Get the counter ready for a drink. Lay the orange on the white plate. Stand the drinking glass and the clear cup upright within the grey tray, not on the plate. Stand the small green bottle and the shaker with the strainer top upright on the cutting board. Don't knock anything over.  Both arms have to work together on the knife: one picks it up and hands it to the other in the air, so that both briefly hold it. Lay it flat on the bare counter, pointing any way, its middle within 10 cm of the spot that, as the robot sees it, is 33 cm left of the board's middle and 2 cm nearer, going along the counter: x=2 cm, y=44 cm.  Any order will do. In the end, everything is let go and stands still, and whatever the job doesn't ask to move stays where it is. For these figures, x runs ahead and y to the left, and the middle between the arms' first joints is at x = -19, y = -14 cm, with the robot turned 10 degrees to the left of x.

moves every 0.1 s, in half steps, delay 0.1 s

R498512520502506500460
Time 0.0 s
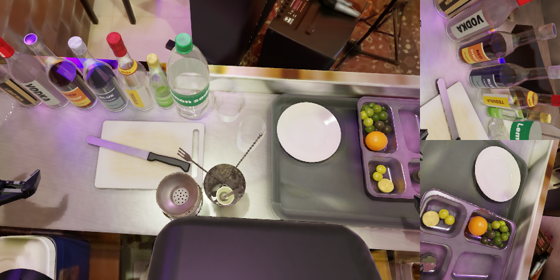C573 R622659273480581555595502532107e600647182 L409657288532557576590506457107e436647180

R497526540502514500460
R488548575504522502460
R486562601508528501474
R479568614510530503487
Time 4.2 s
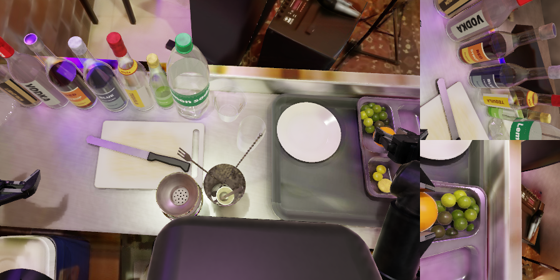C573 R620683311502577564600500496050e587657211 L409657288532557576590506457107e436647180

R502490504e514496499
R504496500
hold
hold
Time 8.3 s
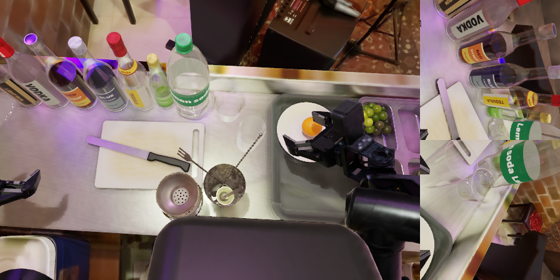C573 R553668306443556560573501568086e587656197 L409657288532557576590506457107e436647180

R428502456515472513500e514484447
R438520483509482509500e520490480
R458528501502490502500
R471524510
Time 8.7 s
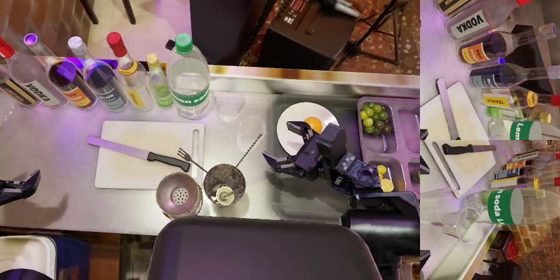C573 R542669301431547556563500578086e588654189 L409657288532557576590506457107e436647180

R485510511
R492502505e510498505
R496498502e510498501
hold
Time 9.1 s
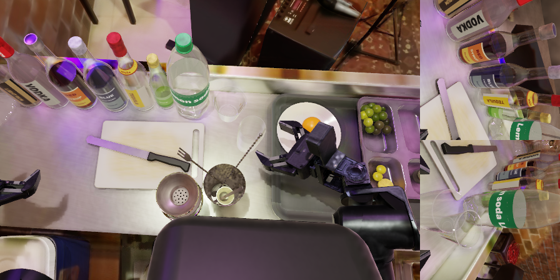C573 R539671303431547555562500578086e588654190 L409657288532557576590506457107e436647180

hold
hold
hold
hold
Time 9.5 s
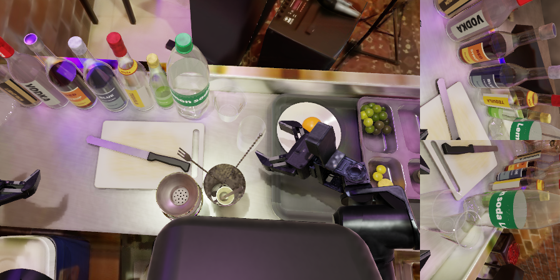C573 R539671303431547555562500578086e589654191 L409657288532557576590506457107e436647180

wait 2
R489506509
R477514518
R466524525
R458526531e499508534
R466520525e509504531
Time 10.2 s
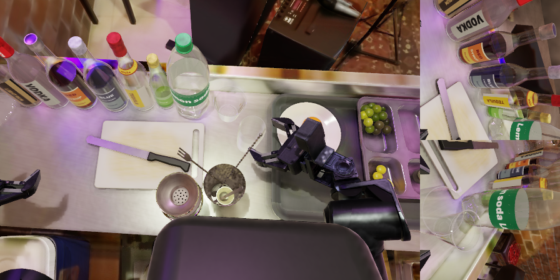C573 R533675307431547555563500578086e588655195 L409657288532557576590506457107e436647180

R477514518
R491506509500500500460
R496502502500500502460
R498500500500500502460
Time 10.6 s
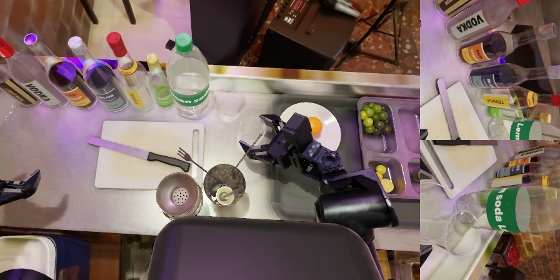C573 R530677309431547555562500578069e588656198 L409657288532557576590506457107e436647180

R500502500500502500470
R500502500500502500470
R500502500500500500470
R504480498
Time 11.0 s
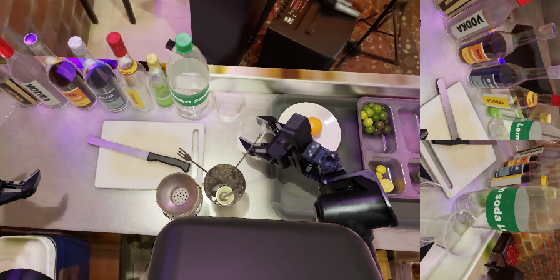C573 R530677310431547555562500578061e588656198 L409657288532557576590506457107e436647180

R508460495
R508440497e525496512
R508436499e527494516
R508460501
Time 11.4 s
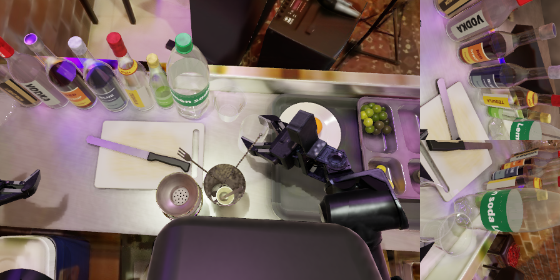C573 R531670308431548554562502578061e590655199 L409657288532557576590506457107e436647180

R504480504
R500494502
R500494502
R500494502
R500494502
R500496502
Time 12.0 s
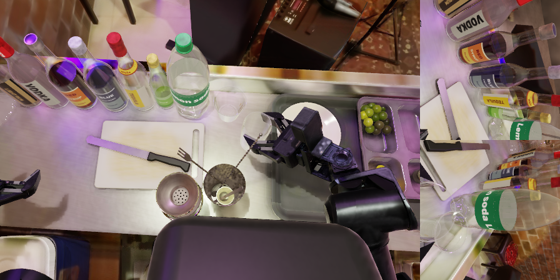C573 R532667308431547555562500578061e591655200 L409657288532557576590506457107e436647180

hold
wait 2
R515500487
R530500471
R556506445
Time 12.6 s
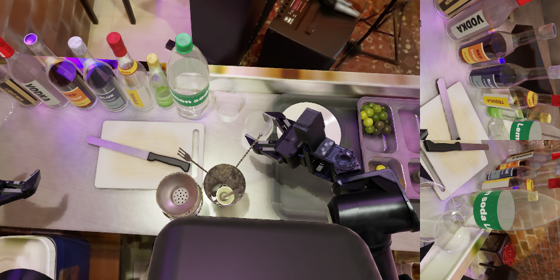C573 R533666307431546555562499578061e593654197 L409657288532557576590506457107e436647180

R570508426
R582514417
R581516415
R583516415
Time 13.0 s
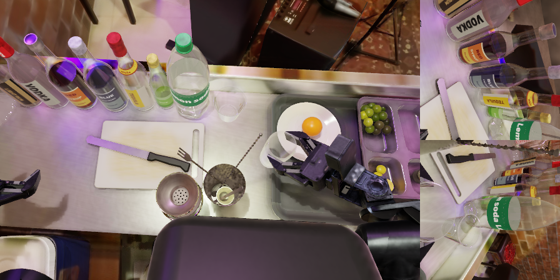C573 R546666294430545555562499579061e597647181 L409657288532557576590506457107e436647180

R583516415
R570528428496504498490
R557540441494504498490
R531548463494502500490
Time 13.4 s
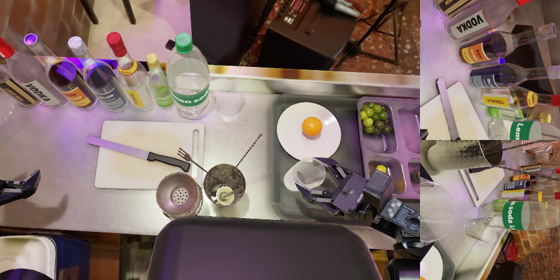C573 R560668280431546555562498579061e597638165 L409657288532557576590506457107e436647180

R513550485
R502536496
R498522498
R498510500500500502526
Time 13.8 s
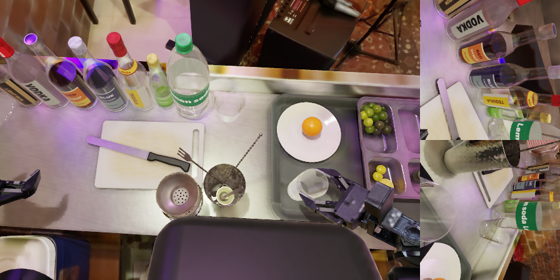C573 R563675277431547555562499578061e596635162 L409657288532557576590506457107e436647180

R498506498500500502526e508496499
R500504498498502500522e508494499
R500508494496500498506
R498506496
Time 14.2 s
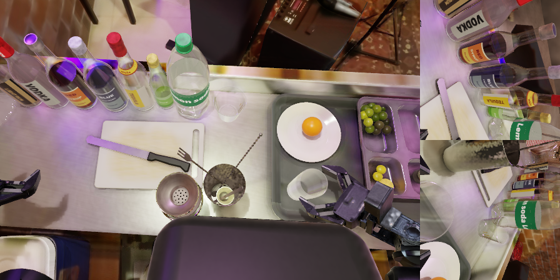C573 R563675277431546556562499578086e597635162 L409657288532557576590506457107e436647180

R500506496
R500504496
R500504498
hold
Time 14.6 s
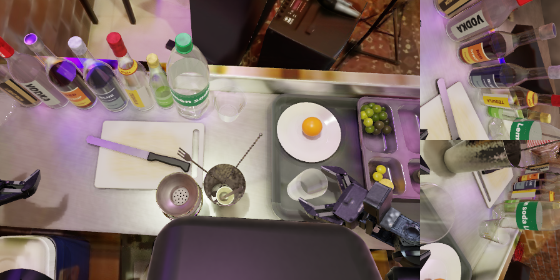C573 R563676277431547555562500578086e597635162 L409657288532557576590506457107e436647180

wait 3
R509482493
R517464487
R532436477
R542418471
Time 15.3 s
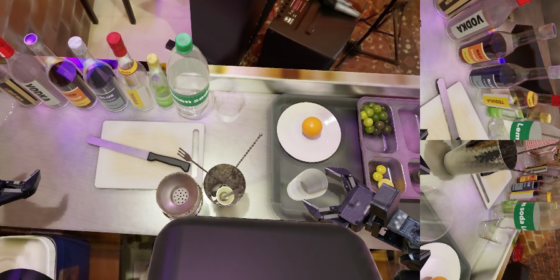C573 R566669274430547554562501579086e598633161 L409657288532557576590506457107e436647180

R527428510500502498520
R506448552500502496520
R480458596504500496515
R466466619504498496500
